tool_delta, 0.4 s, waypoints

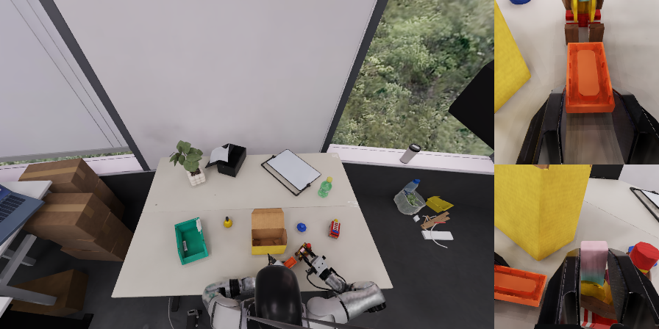R 244 958 307, -56 16 81, 77 -24 59, 19. L 167 1024 263, 73 45 51, 57 0 -82, 31. Camera 1039, -1 76 65, 100 1 0

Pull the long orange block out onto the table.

R500500500500500500481 L498501500500504500469
